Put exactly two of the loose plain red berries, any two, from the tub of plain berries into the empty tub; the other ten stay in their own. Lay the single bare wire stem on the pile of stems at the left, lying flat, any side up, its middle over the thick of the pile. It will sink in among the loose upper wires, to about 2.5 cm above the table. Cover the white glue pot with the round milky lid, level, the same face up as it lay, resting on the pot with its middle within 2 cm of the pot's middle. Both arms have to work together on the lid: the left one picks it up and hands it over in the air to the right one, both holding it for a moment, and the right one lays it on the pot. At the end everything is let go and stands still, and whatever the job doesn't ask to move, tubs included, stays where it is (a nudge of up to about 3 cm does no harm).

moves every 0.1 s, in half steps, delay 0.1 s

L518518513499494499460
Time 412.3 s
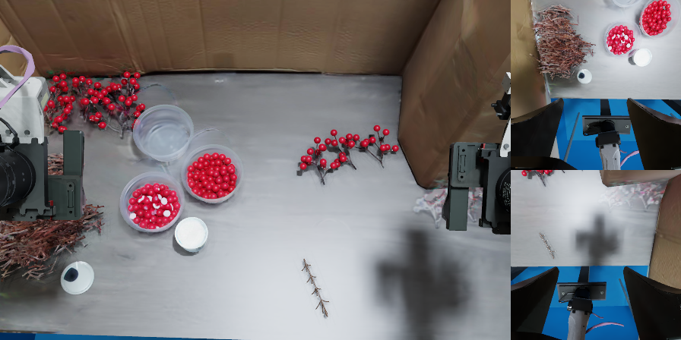C566 R579645308503588548600498497087 L440645311500587549600501498087

L535538527498486496460
L547550538497480494460
L547550535498472493472
L547550538498468493480
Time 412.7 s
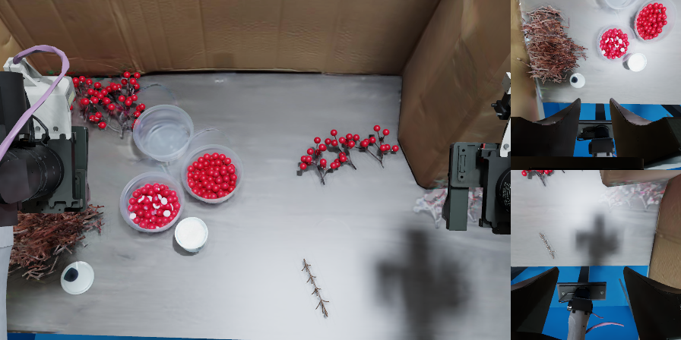C566 R579645308503588548600498497087 L447652317500588548600499502025

L547552538495466493494
L544556541495466493500
L544560543495466493500
L546560542495466493500
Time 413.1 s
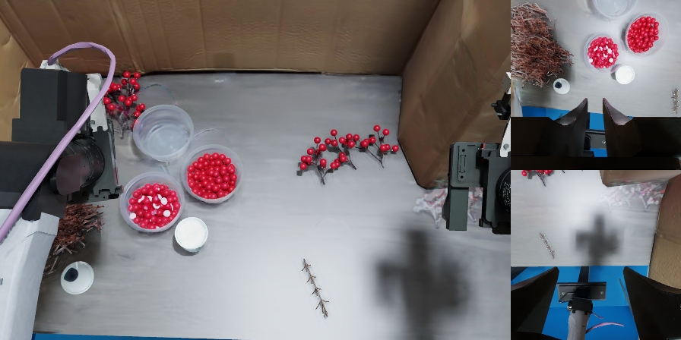C566 R579645308503588548600498497087 L456661323497588547599496514020

L546560542495468493500
L547560543495468493500
L544560543495468493500
L547560543497468494500
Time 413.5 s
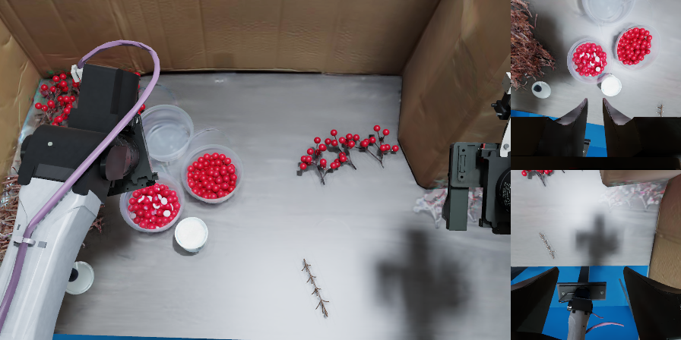C566 R579645308503588548600498497087 L464670330495590544596493526020

L547560543497468494500
L547562543496468496500
L547562543496468496500
L549558547497468494500
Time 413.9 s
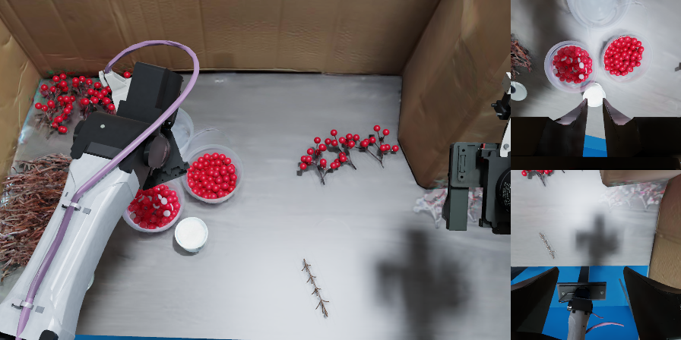C566 R579645308503588548600498497087 L472681335491592539592492539020

L550550552501468493500
L535524545507476495500
L532516545507478495500
L530512544507478495500
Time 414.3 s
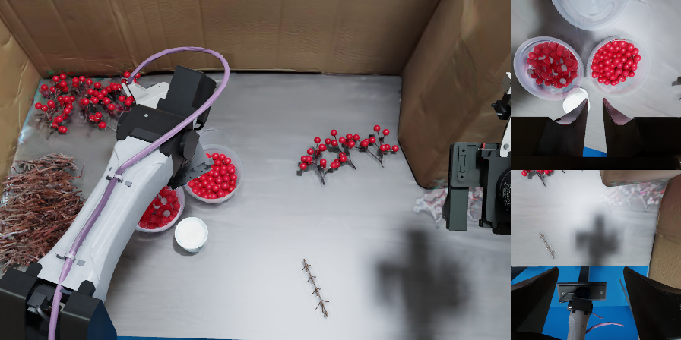C566 R579645308503588548600498497087 L478689339489593535587492549020

L535518545507478495500
L526514534506484497500
L521510533508486497500
L516506533510490498500
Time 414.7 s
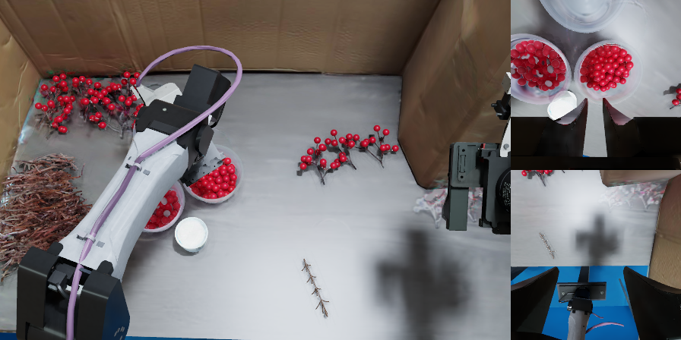C566 R579645308503588548600498497087 L482694342488593534583491555020

L516510530507492498500
L515512525506494500500
L514512523506494500500
L514510523504494501500
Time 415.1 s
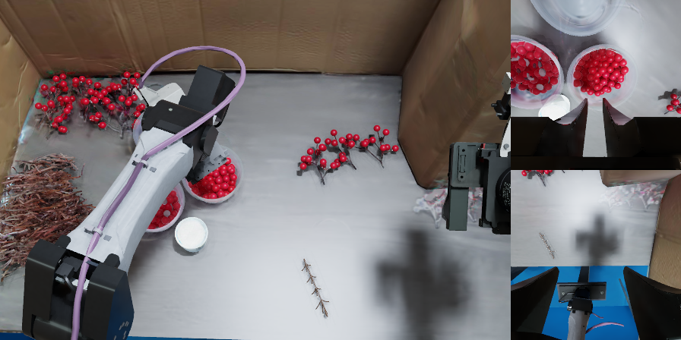C566 R579645308503588548600498497087 L484696344488593535581489557020

L511514521503494500500
L512514522503494500500
L509504522506496500500
L509498519506496500500
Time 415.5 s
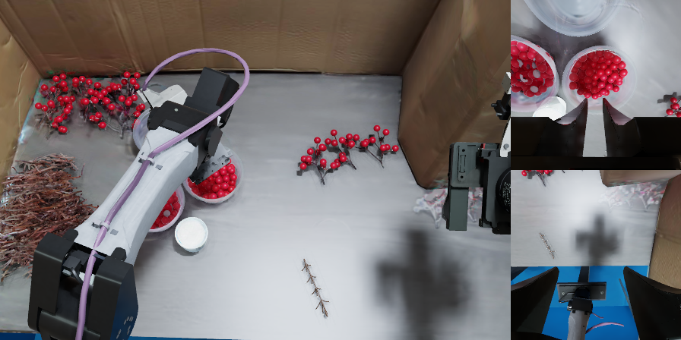C566 R579645308503588548600498497087 L485698345487593534580489559020

L508496518506498500500
L506496517
L506496517
L506496517
L505496515
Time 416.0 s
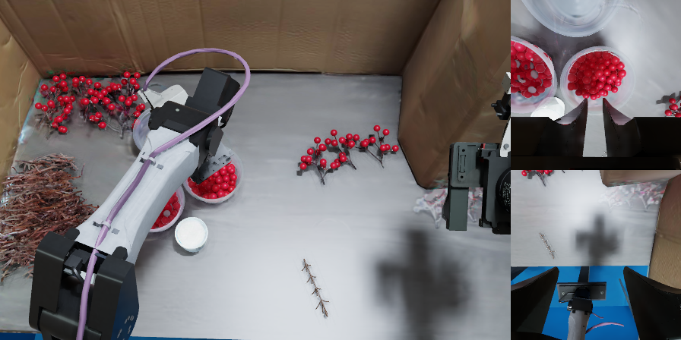C566 R579645308503588548600498497087 L485698346488593535580489559020

L503496511
L502498507
L500498503
hold
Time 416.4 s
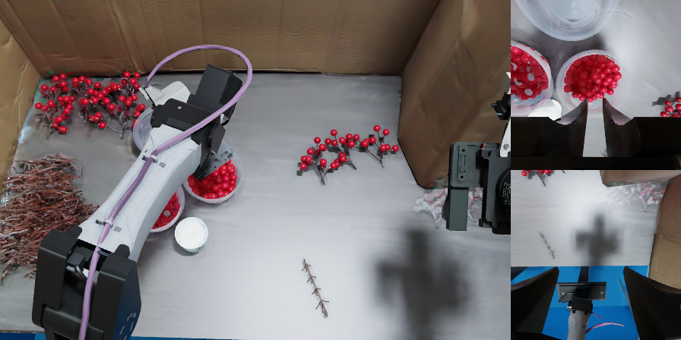C566 R579645308503588548600498497087 L486698347487592536580488559020

hold
L485514502499498513500
L468530506498498526500
L469544504494498524500
L474550498489500517500
